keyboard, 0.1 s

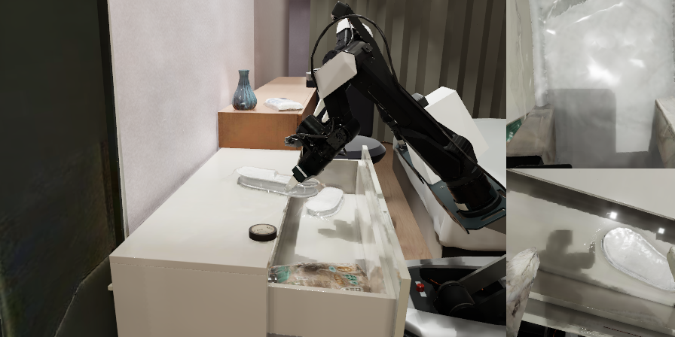R 222 245 1481, -52 85 -5, -12 -1 99, 101. L 114 401 1213, -51 77 39, 61 0 79, 62. Camera 699, 0 28 96, 100 1 0

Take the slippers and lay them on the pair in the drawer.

R> s4 q3 L> d2 r12 w1 e2 x41
